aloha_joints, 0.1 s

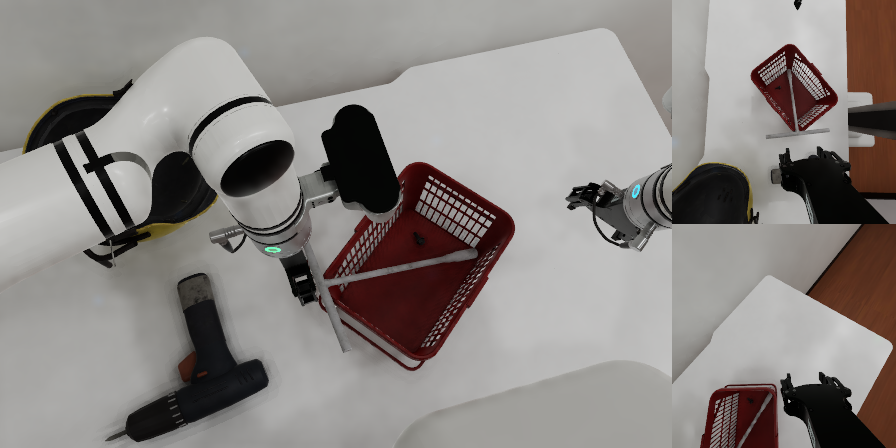R joints 96 58 -40 120 39 -27 -3, 295 -319 172, 26 -15 -95, -78 -62 -12, 61. L joints -77 -86 139 84 -84 -79 16, 320 60 212, 3 -7 -100, -100 -4 -3, 58. Camera 123 71 821, 36 -10 -93, -27 -96 0
[-1.352, -1.508, 2.422, 1.472, -1.473, -1.372, 0.279, 0.93, 1.672, 1.011, -0.696, 2.093, 0.677, -0.466, -0.051, 0.99]

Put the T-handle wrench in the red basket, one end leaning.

[-1.340, -1.475, 2.413, 1.509, -1.479, -1.380, 0.276, 1.00, 1.672, 1.011, -0.696, 2.093, 0.677, -0.466, -0.051, 1.00]
